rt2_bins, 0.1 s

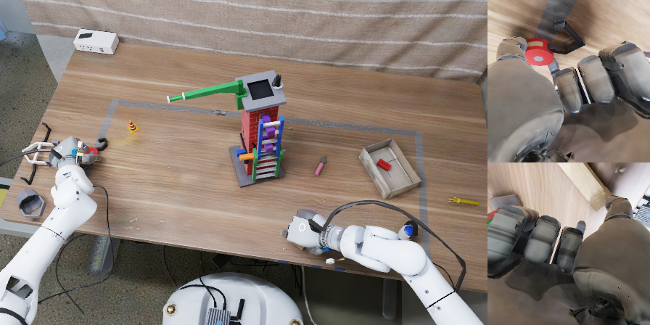R 384 -179 56, 28 -15 -95, -53 -85 -2, 41, tips -53 -137 235, -49 -187 235, -20 -143 134, 1 -143 131, 21 -149 124. L 600 485 11, 24 -12 -96, 43 90 0, 35, tips -67 143 219, -67 189 220, -32 149 122, -11 151 120, 9 156 112. Camera 32 -62 1116, 47 6 -88, 12 -99 0

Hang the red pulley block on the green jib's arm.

0 128 128 128 128 128 128 137 128 128 128 128 128 128 128 128 128 128 128 128 128 128 128 127 125 136 119 120 124 255 128 128 128 128 128 128 128 128 128 128 128 128 128 128 128
